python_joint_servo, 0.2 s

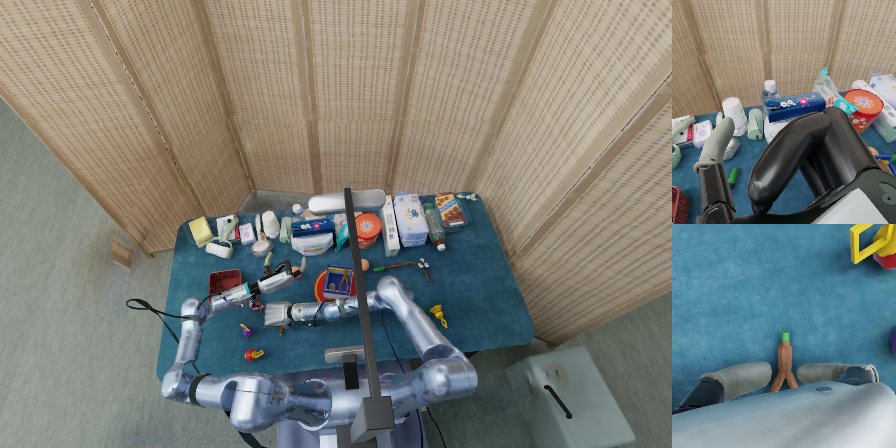R joints 95 -114 28 -61 -32 8 -71, 286 225 47, -20 2 -98, 14 99 -1, 19, tips -8 94 115, -23 119 144, -32 80 99, -43 85 79, -59 88 69. L joints -14 -91 -82 -73 -156 73 23, 428 167 309, 92 -21 -34, -22 -98 0, 99, tips 19 69 140, 28 158 142, 27 81 76, 46 85 70, 60 86 57. Camera -117 35 1324, 54 -3 -84, -8 -100 -2
right.servo_j([1.653, -1.982, 0.489, -1.067, -0.561, 0.134, -1.241])
right.gripper.move(0.019)
right.move_thumb(-0.008, 0.094, 0.115)
right.move_index(-0.023, 0.119, 0.144)
right.move_middle(-0.032, 0.080, 0.099)
right.move_ring(-0.043, 0.085, 0.079)
right.move_little(-0.059, 0.088, 0.069)
left.servo_j([-0.247, -1.586, -1.434, -1.273, -2.729, 1.272, 0.399])
left.gripper.move(0.099)
left.move_thumb(0.019, 0.069, 0.140)
left.move_index(0.028, 0.158, 0.142)
left.move_middle(0.027, 0.081, 0.076)
left.move_ring(0.046, 0.085, 0.070)
left.move_little(0.060, 0.086, 0.057)

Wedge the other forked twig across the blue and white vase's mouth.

right.servo_j([1.647, -1.990, 0.496, -1.058, -0.570, 0.129, -1.245])
right.gripper.move(0.026)
right.move_thumb(-0.008, 0.094, 0.114)
right.move_index(-0.023, 0.118, 0.144)
left.gripper.move(0.105)
left.move_index(0.028, 0.157, 0.143)
